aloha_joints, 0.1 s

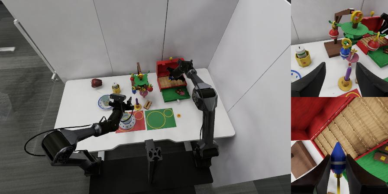R joints 7 128 -107 12 51 36, 531 -213 121, 37 21 -90, -49 -78 -38, 25. L joints -49 81 -29 -47 -35 30, 322 102 209, 88 -32 -35, -32 -94 7, 48. Camera -181 10 975, 55 -2 -84, -7 -100 -1
[-0.853, 1.405, -0.511, -0.812, -0.607, 0.531, 0.48, 0.128, 2.230, -1.867, 0.217, 0.887, 0.633, 0.25]

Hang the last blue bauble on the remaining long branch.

[-1.047, 1.523, -0.523, -1.020, -0.911, 0.615, 0.48, 0.155, 2.194, -1.848, 0.360, 0.926, 0.965, 0.00]
